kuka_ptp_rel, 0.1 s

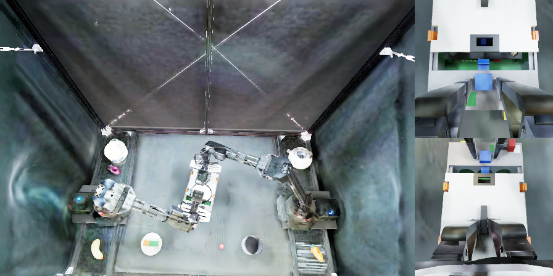R joints -27 35 -19 28 82 -110, 120 9 82, -47 10 -88, 21 98 0, 10. L joints -15 21 9 35 66 -110, -7 38 70, 52 -12 -85, -22 -98 1, 27. Camera -227 6 1251, 45 -1 -89, 2 -100 2

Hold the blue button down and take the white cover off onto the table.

R: PTP_REL {A1 -0.74, A2 -1.29, A3 0.71, A4 0.03, A5 1.11, A6 -0.33}
R: GRIP(0.0)
L: PTP_REL {A1 0.04, A2 -0.48, A3 -0.56, A4 -0.34, A5 0.93, A6 0.71}
L: GRIP(28.0)
